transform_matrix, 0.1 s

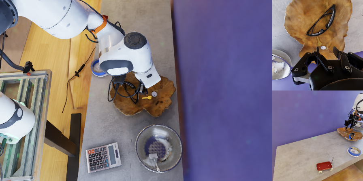R 569 120 100, 15 4 -99, 31 95 9, 54. Camera 492 -321 937, 3 45 -89, 100 -7 0
matrix: -0.937 0.313 0.154 0.569 0.322 0.946 0.039 0.120 -0.133 0.086 -0.987 0.100; gripper: 0.054

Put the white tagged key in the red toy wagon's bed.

matrix: -0.972 0.140 0.189 0.588 0.151 0.987 0.048 0.114 -0.180 0.075 -0.981 0.096; gripper: 0.055
